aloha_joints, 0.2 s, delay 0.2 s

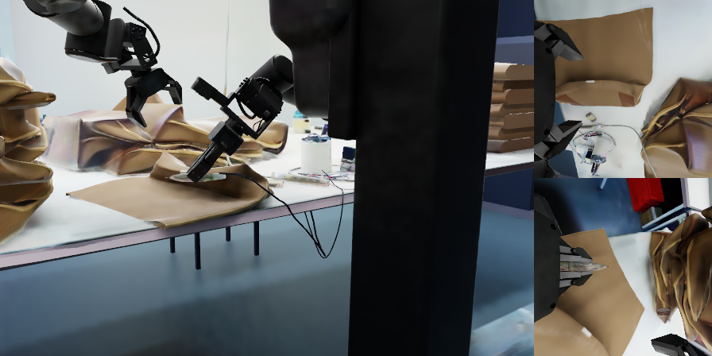R joints -28 -4 82 -112 -61 60 -47, 146 242 82, 25 63 -74, 93 -38 -1, 18. L joints -44 80 -56 -118 156 42 51, 331 228 181, 8 -42 -90, 16 -89 43, 106. Camera -819 735 284, 80 -56 -19, -58 -82 0
[-0.772, 1.398, -0.981, -2.055, 2.716, 0.742, 0.891, 0.99, -0.487, -0.065, 1.433, -1.960, -1.059, 1.039, -0.825, 0.17]

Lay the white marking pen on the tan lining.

[-0.772, 1.398, -0.981, -2.055, 2.716, 0.742, 0.891, 1.00, -0.510, -0.076, 1.512, -1.879, -1.004, 0.932, -0.764, 0.00]
